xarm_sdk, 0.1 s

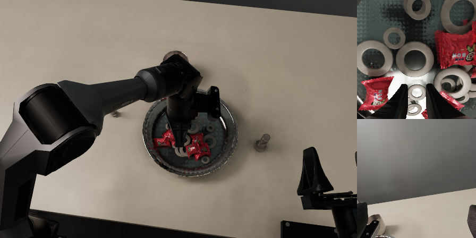R 180 -257 249, 98 20 4, 20 -93 -31, 100. L 302 20 18, -3 2 -100, -99 -13 2, 18. Camera -13 -19 741, 42 6 -91, 13 -99 0
right.set_servo_cartesian([180.3, -257.2, 248.7, -82.2, -72.0, -85.8])
right.set_gripper_position(850)
left.set_servo_cartesian([302.4, 20.2, 18.1, 178.6, 1.2, -82.6])
left.set_gripper_position(153)

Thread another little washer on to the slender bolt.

right.set_servo_cartesian([180.3, -257.2, 248.7, -82.1, -72.0, -85.9])
left.set_servo_cartesian([306.2, 17.5, 36.1, 179.9, 0.1, -82.1])
left.set_gripper_position(104)
